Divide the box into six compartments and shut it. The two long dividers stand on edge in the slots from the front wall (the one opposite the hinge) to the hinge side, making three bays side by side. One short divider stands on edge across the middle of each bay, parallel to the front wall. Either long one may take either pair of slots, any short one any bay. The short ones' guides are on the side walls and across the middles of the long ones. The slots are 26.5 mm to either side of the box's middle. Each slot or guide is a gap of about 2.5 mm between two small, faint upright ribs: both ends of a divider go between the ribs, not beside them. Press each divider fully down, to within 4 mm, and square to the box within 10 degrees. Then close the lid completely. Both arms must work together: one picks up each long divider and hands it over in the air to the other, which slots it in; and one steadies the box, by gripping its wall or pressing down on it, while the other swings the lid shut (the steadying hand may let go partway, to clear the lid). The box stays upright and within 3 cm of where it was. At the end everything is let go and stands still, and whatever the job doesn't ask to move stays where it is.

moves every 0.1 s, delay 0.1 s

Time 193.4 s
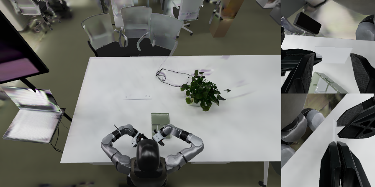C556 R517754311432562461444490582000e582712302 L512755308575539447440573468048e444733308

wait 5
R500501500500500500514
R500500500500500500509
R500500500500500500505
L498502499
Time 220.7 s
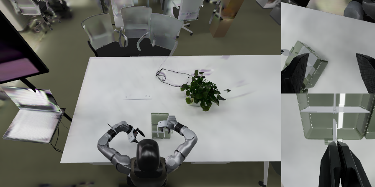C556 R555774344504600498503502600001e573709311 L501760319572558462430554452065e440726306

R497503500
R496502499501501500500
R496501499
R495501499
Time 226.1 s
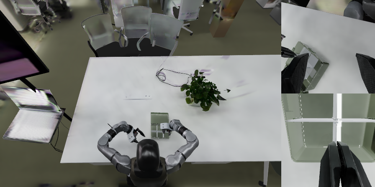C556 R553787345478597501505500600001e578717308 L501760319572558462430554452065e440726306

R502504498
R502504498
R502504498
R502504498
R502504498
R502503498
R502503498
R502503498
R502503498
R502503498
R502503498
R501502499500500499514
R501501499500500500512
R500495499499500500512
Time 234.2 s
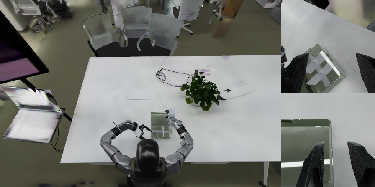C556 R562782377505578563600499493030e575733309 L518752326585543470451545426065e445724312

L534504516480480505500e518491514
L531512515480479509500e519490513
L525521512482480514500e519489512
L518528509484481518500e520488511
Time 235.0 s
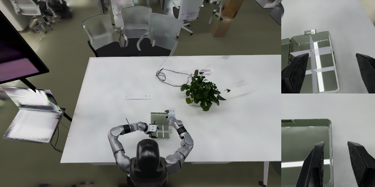C556 R562782377505578562600499493030e575733309 L532766333576564490484504401065e459716320

L485531499497490522500e514489503
L484526499499492520500e512491503
L485519500500494516500e509494502
L489512501500496510500e506496501
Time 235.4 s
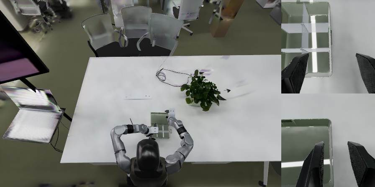C556 R562782377505578562600499493030e575733309 L528775332560580495493499400065e463713321

L494506501500498505500e503497500
L498502501
hold
hold
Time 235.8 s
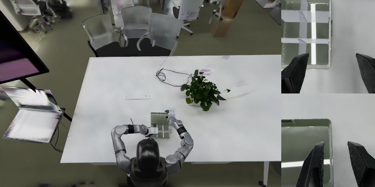C556 R562782377505578562600499493030e575733309 L526776331557582495496497400065e464713321

hold
hold
hold
hold
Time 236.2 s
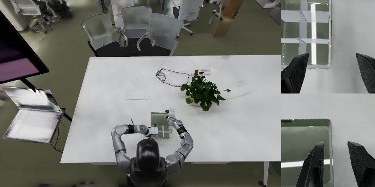C556 R562782377505578562600499493030e575733309 L526776331557582496495498400065e464712321

L501504501501500500463
L502507501501501500463
L502509500501501500476
L502509501501500500494
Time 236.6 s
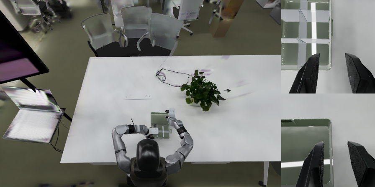C556 R562782377505578562600499493030e575733309 L527778331556583496495498400029e465713321

L502509501
L502508501
L501507501
L501506500
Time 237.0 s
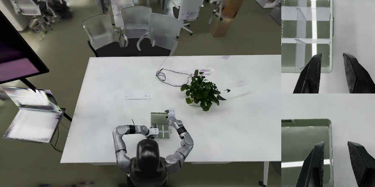C556 R562782377505578562600499493030e575733309 L527781332556583496495499400028e466715322

L501506500500501500492
L501505500500501500492
L501505500500501499495
L501505499
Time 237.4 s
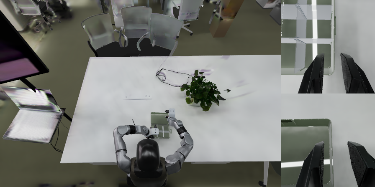C556 R562782377505578562600499493030e575733309 L527782332556583497495499400021e466717322

L501505499
L501505499
L501506500
L501506499
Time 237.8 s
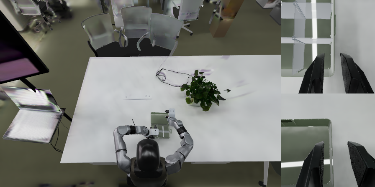C556 R562782377505578562600499493030e575733309 L528784332556583496495499400020e467718322

L501505500
L501505499
L501505499
L500503499500500500480
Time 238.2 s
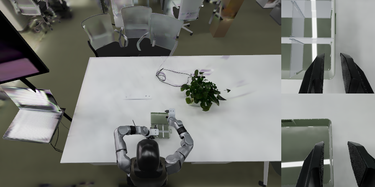C556 R562782377505578562600499493030e575733309 L528786332556583496495499400020e467719322

L500501499500500500480
L500501499500500500492
hold
hold
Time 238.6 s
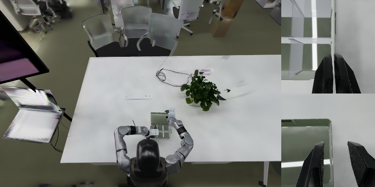C556 R562782377505578562600499493030e574733309 L528786332556583497495499400002e467719322

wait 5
R499506501
R498512501
R499514502500500500500
R501512502
R502509502
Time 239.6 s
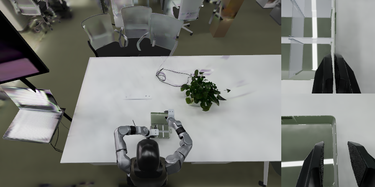C556 R560786377504578562600500493030e573735309 L528786332556583497495499400002e467719322

R503508501501500499495
R503508500501500499495
R502508500500500499495
R501507500500500500495
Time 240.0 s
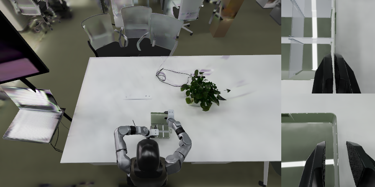C556 R560788378504578563600500494025e572736309 L528786332556583497495499400002e467719322

R502507500500500499495
R502505501500500499495
R502503500500500499495
R503501500500500499495
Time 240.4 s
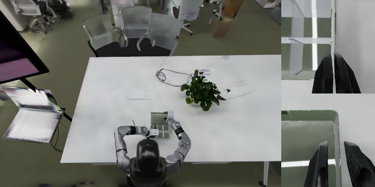C556 R560790377504578562600500494018e572737309 L528786332556583497495499400002e467719322

R502500500500500500495
R503500500500500499495
R503500500500501499495
R503500500500501499495
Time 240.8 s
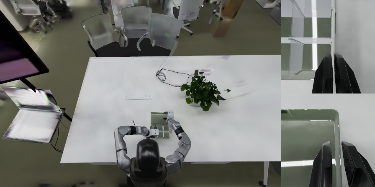C556 R560790377504578562600500494012e572737309 L528786332556583497495499400002e467719322

R502500501501501500495
R501500501501500500495
R500500501500500500495
hold
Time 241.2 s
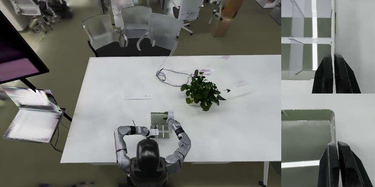C556 R561790377505578563600499493002e572737309 L528786332556583497495499400002e467719322

hold
R498500500
R498500500500500500509
R498500500
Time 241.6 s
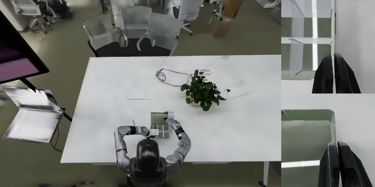C556 R561790378505578563600499493002e572737309 L528786332556583497495500400002e467719322

R498500500
hold
hold
hold
hold
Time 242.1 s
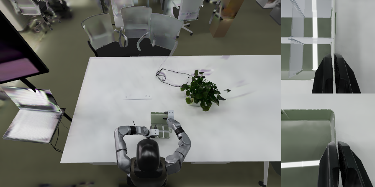C556 R561790378506578563600498493003e572737309 L528786332556583497495500400002e467719322

R499493500507499500500
R499486501515499499500
R498481501520499499500
R497477502522499499500
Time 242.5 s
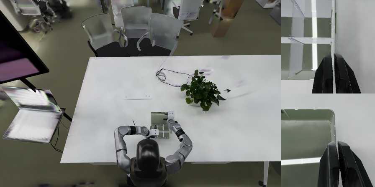C556 R562788377507569572600498493003e575739305 L528786332556582496495499400002e467719322

R496476501522499500500
R496475500523499500500
R496475498523499500500
R495475496524498499500
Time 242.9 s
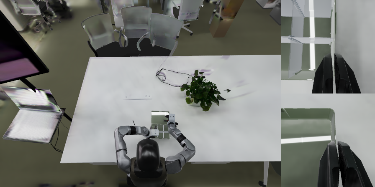C556 R562782376508550586600499491003e579742298 L528786331556582496494499400002e467719322

R495475493524498499500
R496475490523498498500
R495476485523498498500
R495477481523498498500
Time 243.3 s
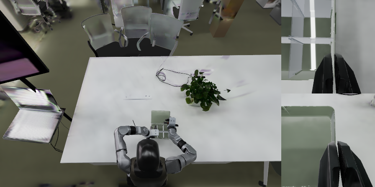C556 R562775372508526596600499492002e581745291 L528786331556582496495499400002e467719322

R494483472514498499500
R494489464505498500500
R493494462499498500500
R494497475499499500528
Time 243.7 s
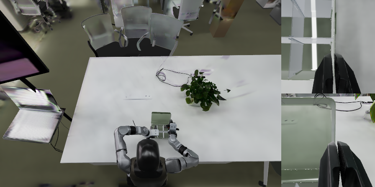C556 R560771362507516599600500493002e583745285 L528786332556582496495499400002e467719322

R497497489500500500529
R500500496500500499517
R502502497
R502502497
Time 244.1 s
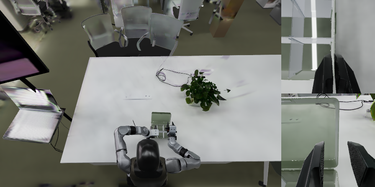C556 R559770360507515599600501493029e584744283 L528786332556582496495499400002e467719322

R502502497
R502502497
R503499499499492499521
R503495500500485500521
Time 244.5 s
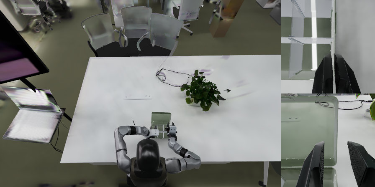C556 R559770359504515599600499496039e585742282 L528786332556582496495499400002e467719322

R505492501500481501511
R506490502500480502500
R506491503500481501531
R507492505499483501531
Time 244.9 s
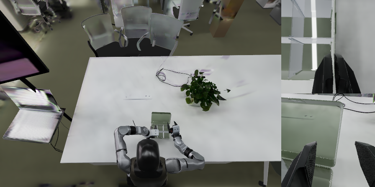C556 R560768359478516596598499522063e588736281 L528786332556582496495499400002e467719322

R507493506499483500517
R507492507499483500500
R508492507499484500500
R509493507498484500500
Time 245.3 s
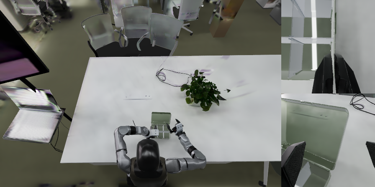C556 R560766360456518588590501544080e589733283 L528786332556582496495499400002e467719322

R506493507498483499500
R503494507498482499500
R499495506498481500500
R499496505498482500500
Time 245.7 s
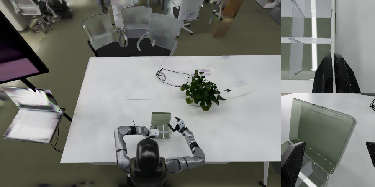C556 R559764362435520574575501566080e587733288 L528786332556582496495499400002e467719322

R500496505498482499500
R500497504498481498500
R488499502498486498500
R480500500497492498500
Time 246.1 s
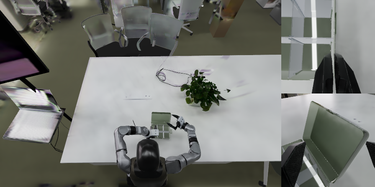C556 R556762364421521557559501581080e584735294 L528786332556582496495499400002e467719322

R479499497498494499500
R480500488498494500500
R485502481497496500500 L501500498
R486502477497496500500 L501500497
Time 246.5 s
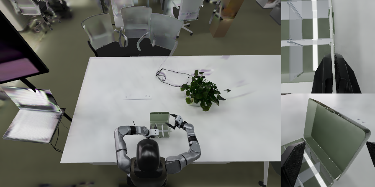C556 R553762362421525556558499582080e585733294 L528786332556583497496500400003e467719322

R487502480497496501500 L501500497
R488502483498496502500 L501500497
R489502485498497503500 L501500497
R490502487498497503500 L502500496
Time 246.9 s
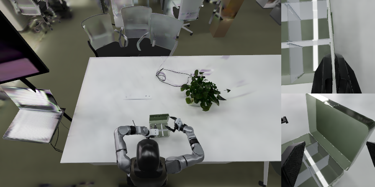C556 R551762357421526556557498582080e587731290 L528786333556583498496500400003e467719322

R490501488497497502500 L502500496
R491501489497497502500 L502500496
R491501489498496502500 L502500495
R491501489498496502500 L502500495
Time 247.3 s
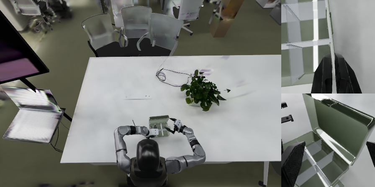C556 R551763354422528556558499582081e588729288 L527786333556583498496500400003e467719322

R492500491498496503500 L502500495
R493500493498497503500 L502500495
R493500495499497503500 L502500495
R493500496499497503500 L503500495
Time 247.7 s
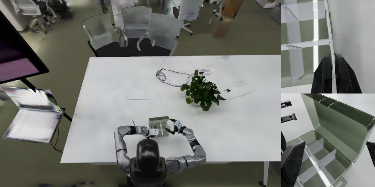C556 R550763353421528555557499582081e589729287 L527786333556583498497500400003e467719322

R493500496499497502500 L503500495
R493500496499497503500 L503500495
R494500496499497502500 L502500495
R495499497499497502500 L502500495
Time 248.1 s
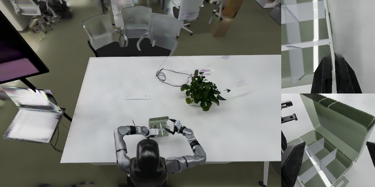C556 R550763353421528555557499582081e589729287 L527786333556583499497500400004e467719322

R495500496499497502500 L503500494
R496499497 L503500494
R496499498 L503500494
R496499498 L503500494
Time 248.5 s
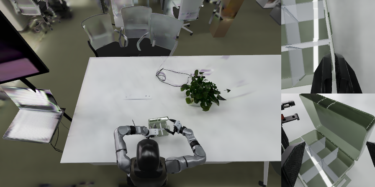C556 R549763352420527554556501583081e589729287 L527786334556583499497501400004e467719322

R497499498 L503500494
R497499498 L503500494
R497499499 L503500494
R497499499 L503500494
R497500499 L503500494
R497500499 L503500494
R497500499 L503500494
R497499499 L503500494
R498499499 L503500494
R498500499 L503500494
R504500494 L503500494
R511499489 L503500494
R518499487 L503500494
R525496491 L503500494
R531493502503504499500 L503500494
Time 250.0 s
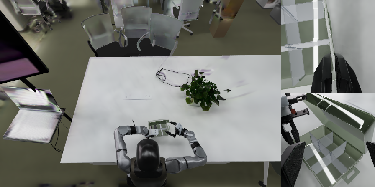C556 R552765346416527548551505586081e589729285 L527786333556583499497501400004e467719322

R534493511504505498500 L503500494
R528495512503506498500 L502500495
R522495517503505499500 L501500496
R518494520502505499500 L501500496
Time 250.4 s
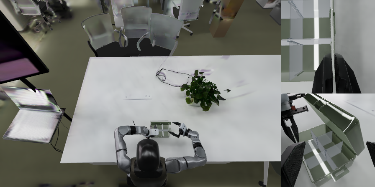C556 R558764347416526547550504587081e589730286 L528786333556583499497501400002e467719322

R519495522502506498500 L501500497
R518497516501506497500
R514497514501505497500
R511496514501505498500
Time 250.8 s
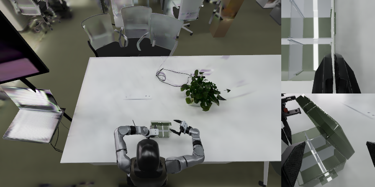C556 R560763351416526548550503586081e587732289 L528786333556583498496500400002e467719322

R510496514501505498500
R511497513501505498500
R510497513501505498500
R510498513501505498500
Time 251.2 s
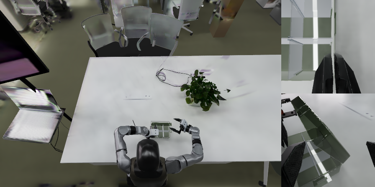C556 R560762354416526548550503586081e586733292 L528786333556583498496500400002e467719322

R510498511501505498500
R510498509501505498500
R510497507501505498500
R509497507501505499500
